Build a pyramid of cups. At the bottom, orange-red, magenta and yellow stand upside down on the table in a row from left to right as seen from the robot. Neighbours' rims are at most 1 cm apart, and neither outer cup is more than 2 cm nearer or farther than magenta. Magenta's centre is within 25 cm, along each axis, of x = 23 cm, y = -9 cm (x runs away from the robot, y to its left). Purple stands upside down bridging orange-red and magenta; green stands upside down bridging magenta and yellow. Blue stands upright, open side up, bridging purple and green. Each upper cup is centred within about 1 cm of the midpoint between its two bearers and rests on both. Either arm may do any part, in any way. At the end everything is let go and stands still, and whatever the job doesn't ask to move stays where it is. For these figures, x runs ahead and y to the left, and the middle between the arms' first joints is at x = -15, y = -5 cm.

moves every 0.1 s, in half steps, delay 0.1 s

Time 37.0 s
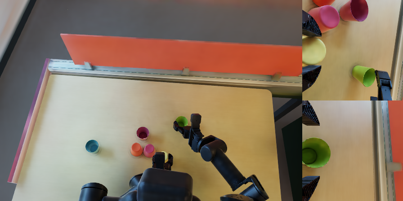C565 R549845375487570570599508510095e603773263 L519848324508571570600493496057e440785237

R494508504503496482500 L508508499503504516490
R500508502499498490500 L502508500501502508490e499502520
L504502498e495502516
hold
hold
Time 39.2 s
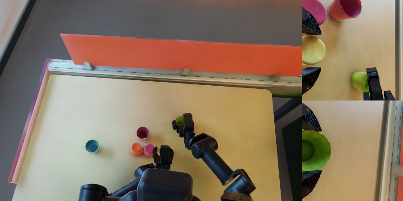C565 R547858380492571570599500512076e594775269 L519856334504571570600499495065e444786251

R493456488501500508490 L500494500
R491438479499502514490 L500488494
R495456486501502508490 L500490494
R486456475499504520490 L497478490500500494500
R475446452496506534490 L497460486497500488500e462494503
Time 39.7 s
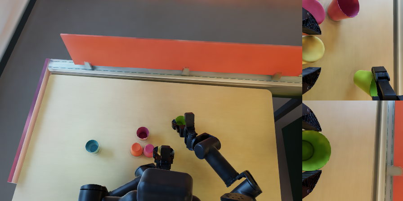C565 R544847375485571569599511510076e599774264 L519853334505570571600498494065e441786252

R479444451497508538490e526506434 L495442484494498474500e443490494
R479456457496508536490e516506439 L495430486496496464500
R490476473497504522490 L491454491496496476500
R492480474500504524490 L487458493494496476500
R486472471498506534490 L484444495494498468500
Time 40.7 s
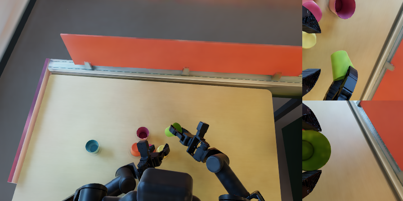C565 R535833359457559568580560499076e605775245 L513827333535565567588453499071e418778245

R488478477496506532490 L463458517494496466505
R497488482497506522490 L463470517497494478500e461476487
R497488482497506522490e492504468 L471486512495496478500
R489480479496506534490 L477488512492498466500
R488482477497508538490 L463494523492494464500
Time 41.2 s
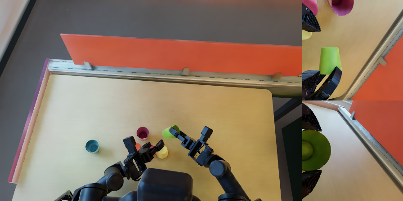C565 R532828354445548568561579494076e605775238 L507819336551556565572431502076e409773242

R495488478495508538490 L465502522489494463500
R497490480495508538490 L474512524489494463500
R499490482494508536490 L478518528492494464500
R497492484495508538490 L492522523492494464500
R497492486494508536490 L501522518490494465500e522516497
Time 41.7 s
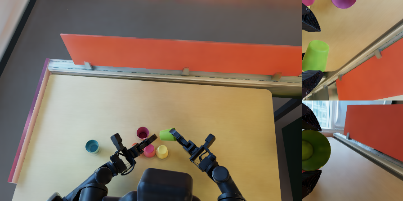C565 R529824350435528571529595488076e602776231 L503819342566538564544410508076e405770241

R501500492496506522490 L503516510493496478500e518514497
R502498494497506522490 L501512510493496480500
R500492496498506528490 L509508509492496470500
R500500494496504522490 L507510510492496476500
R502500496497504516490 L507510508492496474500
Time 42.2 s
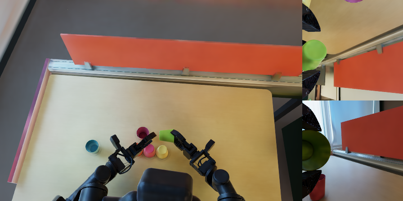C565 R528823348433516573505598484076e599777229 L505821343572525564522403513076e410773240

R502494496499504514490 L511504507492496466500
R502498496499502508490 L511510507492496472500
L508510505495498482500
L506508504495498492500
L502506504
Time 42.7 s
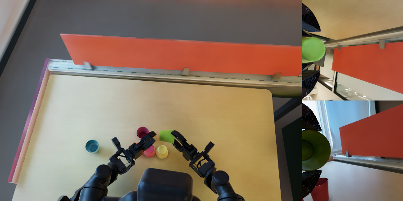C565 R528822347434512574499598483076e598777229 L507821344575512565501401516076e413776241

L502504504
L502504502
L500506502
L500504502
hold
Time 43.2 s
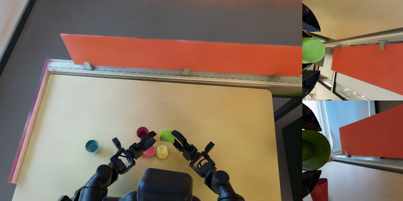C565 R528822347434512574499599483076e598777229 L507821344575512565501401517076e414776242

hold
hold
L518502505
L539502509500504500500
L547500511
L539500511
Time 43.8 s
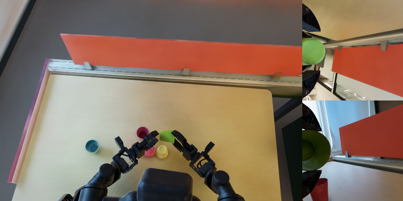C565 R529822347434512574499599483076e598777229 L513822346576513564502402517076e416777243

L522500504500500500469
L508498501500500500469
L502498500500500500476
L502498500500500500488
R498498500500500500520 L502498500500500500488
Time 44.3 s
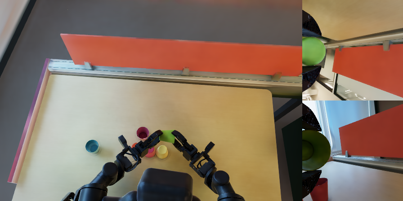C565 R529822347434512574499598483076e599777229 L515822347576513564502402518058e419779245

R500498500500500500520 L502498500500500500488
R504498498500500500516 L498498500
R508500497500500500507 L494498498
R518500495 L485500493503502508490
R526500492 L477500490507504516490
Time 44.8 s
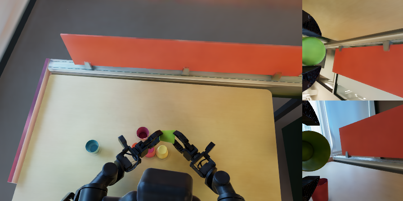C565 R530821346434512574498599483095e600777228 L515822346576514564504402517058e417778244

R533502490 L475500484510508525490
R535500488 L476500476512510533490
R535502490 L478498473514510535490
R533502490 L482498471512508535490
R534504492 L486500469513510537490e477480484
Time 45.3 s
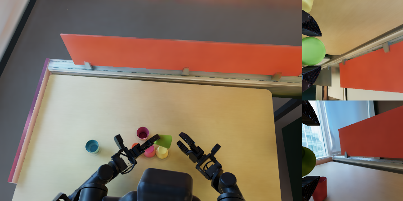C565 R538821344434511574498599483095e604774227 L508823340574530560534406506058e409773242

R534504492 L492500466512510535490
R530504492 L490500469512510535490
R526504492 L490500467512510535490
R522504493 L494500464512510535490
R522504495 L496500464512510535490
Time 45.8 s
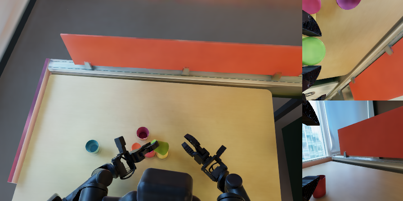C565 R544821342434512574498599483095e607771226 L505824332565548559564423491058e404768240

R520504495 L496500464512512535490
R518504495 L497504462512512535490
R514504497 L498504464512512535490
R512504497 L500504466510512535490
R508502497 L498502472512512535490
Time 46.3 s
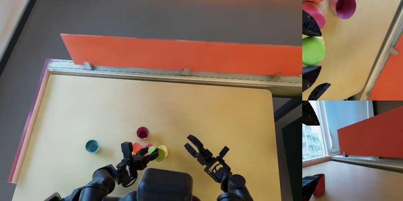C565 R548821341434512574499599483095e609770225 L503826324552561559584451477058e401766241

R504502500 L500500476512510533490
L503500486507506520490
L505500488507508518490
L499504488508508526490
L505502490507506520490e518516501
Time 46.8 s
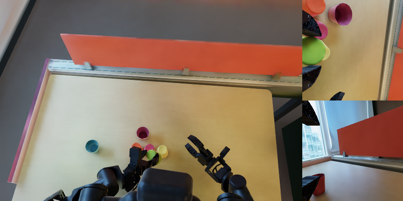C565 R548822341434512574499599483095e609770225 L502827320540568561591475468058e403768243

L506502494510508523490e524520502
L501508490510510533490
L508504495510508527490
L510502501507506520490
L504502502503504510490
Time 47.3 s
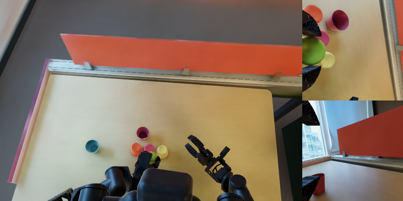C565 R548822341434512574499599483095e609770225 L503828319528571565592499461058e408772245

hold
hold
hold
L507502522
L517502543
L524502564
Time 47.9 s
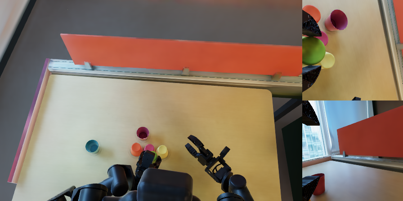C565 R548822341434512574499599483095e609770225 L505829322528571564592500460058e411775248

L527506570
L517504551
L510514535
L510528531
L507528522
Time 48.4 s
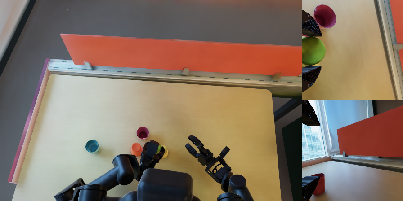C565 R548822341434512574499599483095e609770225 L509833334528571565592500460058e418778255

L505520508
L504514498
L504510498
L502506500500500498514
L502504498500500500508
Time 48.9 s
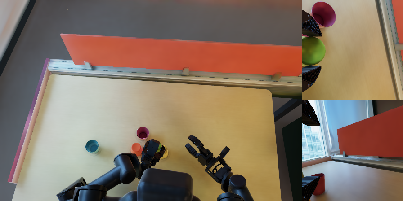C565 R548822341434512574499599483095e609770225 L510836335528571565592500460059e419779255

L500502498500500500506e505504492
hold
L500492498
L500480496
L494460494
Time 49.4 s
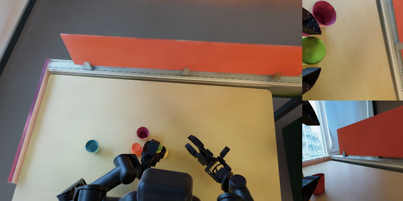C565 R548822341434512574499599483095e609770225 L510834335528571565592500460065e419779255

L489444491500498500500
L473432512500496500500
L456432533498494500500
L446452554498492502510
L448474558498490502510
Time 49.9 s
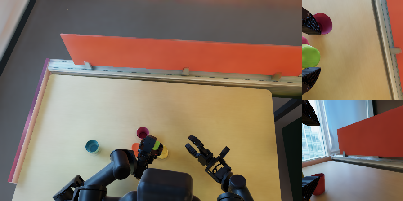C565 R548822341434512574499599483095e609770225 L503820338526573564593499463067e417778257

L450504554498490502517e503500512
L455520549496490502513
L464532536494488502518
L472536534494490502513
L480540527494490500508
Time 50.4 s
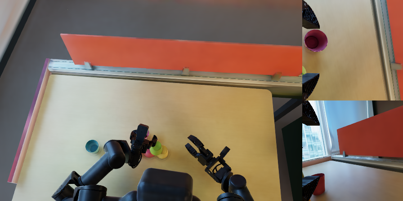C565 R548822341434512574499599483095e609770225 L493825349519576562596499471091e418778260

L482538527496490500500
L487538521494490500500
L489538517494490502500
L493534515494490502500
L493534513494492500500
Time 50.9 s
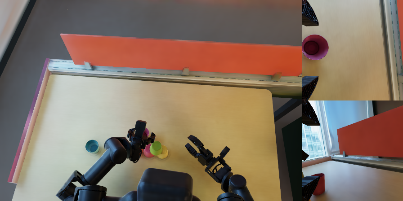C565 R548822341434512574499599483095e609770225 L489835354513579560598500480094e422779262

L497530512496492500500
L495530510496490502500
L500526506494490500500
L498524506494490500500
L498514504496494500500
